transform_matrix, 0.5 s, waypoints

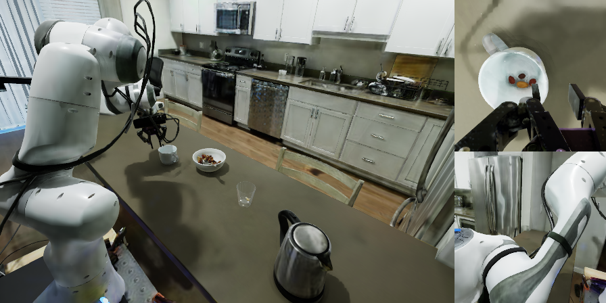R 452 455 107, 11 -5 -99, -90 42 -12, 36. Camera -9 -469 641, 63 60 -49, 70 -71 3
matrix: -0.427 -0.898 0.105 0.452 -0.904 0.424 -0.047 0.455 -0.003 -0.115 -0.993 0.107; gripper: 0.036

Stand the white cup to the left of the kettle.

matrix: -0.427 -0.898 0.106 0.463 -0.904 0.424 -0.046 0.456 -0.003 -0.116 -0.993 0.066
